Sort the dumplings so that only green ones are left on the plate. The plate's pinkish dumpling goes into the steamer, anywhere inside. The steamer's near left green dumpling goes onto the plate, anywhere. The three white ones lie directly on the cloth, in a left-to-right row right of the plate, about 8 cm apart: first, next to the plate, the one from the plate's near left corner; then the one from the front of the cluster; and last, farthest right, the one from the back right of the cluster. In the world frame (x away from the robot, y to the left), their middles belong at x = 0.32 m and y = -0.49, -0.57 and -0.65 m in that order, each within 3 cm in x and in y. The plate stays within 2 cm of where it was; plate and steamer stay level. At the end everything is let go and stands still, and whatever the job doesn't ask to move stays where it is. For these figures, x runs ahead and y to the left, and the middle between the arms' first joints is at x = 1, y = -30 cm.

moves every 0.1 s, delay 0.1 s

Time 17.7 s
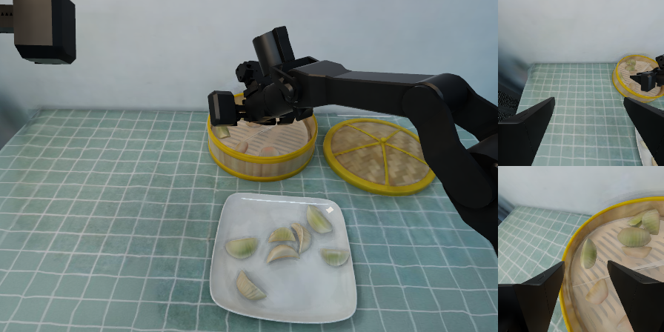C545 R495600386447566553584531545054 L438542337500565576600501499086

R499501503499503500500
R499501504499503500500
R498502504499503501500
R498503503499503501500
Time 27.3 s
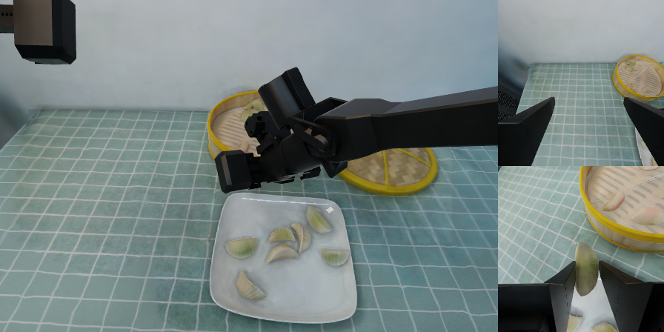C545 R504608342454581536584527547025 L438542337500565576600501499086

R506514477496494496490
R502502496
hold
hold
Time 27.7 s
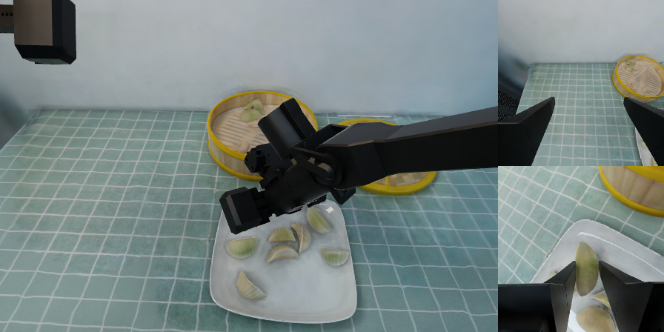C545 R506614332456586527581525552025 L438542337500565576600501499086

hold
R498505501
R497512501
R497515501
R498512500499500500490
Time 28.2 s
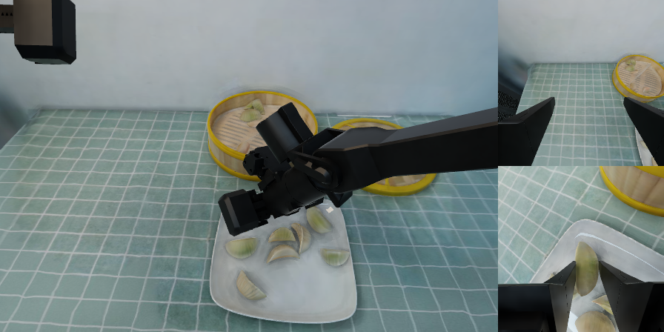C545 R505616333456585527581525553025 L438542337500565576600501499086

R499506500499500500517
R500501500499500500517
R500500500500500500512
hold
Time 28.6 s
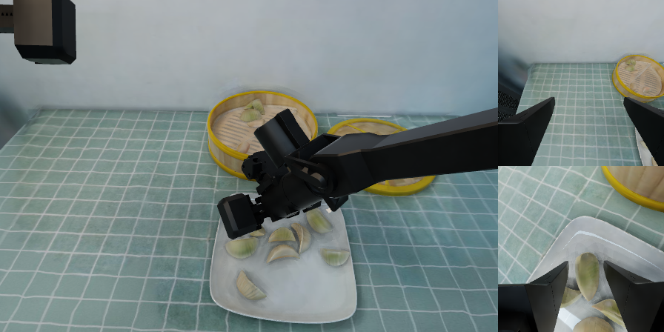C545 R505619333456586527581525552042 L438542337500565576600501499086

hold
hold
hold
R504481497
R508461495
